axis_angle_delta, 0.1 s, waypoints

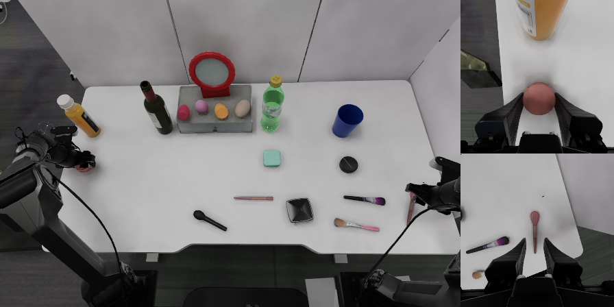R 231 -476 69, 16 -7 -98, -42 -91 0, 32. L 365 540 13, 17 0 -98, 0 -100 0, 56. Camera 0 9 854, 43 5 -90, 2 -100 -5

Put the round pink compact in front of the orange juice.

right position: 0.0 0.0 0.0; rotation: -0.46 -0.01 0.89 0.8; gripper: 3.3
left position: 0.0 -0.1 0.2; rotation: 0.72 -0.59 0.35 0.3; gripper: 7.7
